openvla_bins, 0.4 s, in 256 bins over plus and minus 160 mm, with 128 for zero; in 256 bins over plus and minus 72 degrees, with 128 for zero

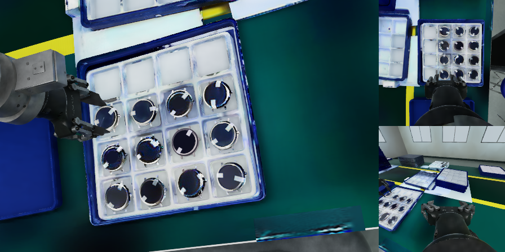R 259 -105 501, -10 -61 79, 87 -44 -22, 102. L -141 -13 755, 40 16 91, 15 96 -23, 45. Camera 697, -32 -17 -93

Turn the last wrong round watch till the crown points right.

128 128 128 128 128 128 255 131 129 136 128 128 128 99
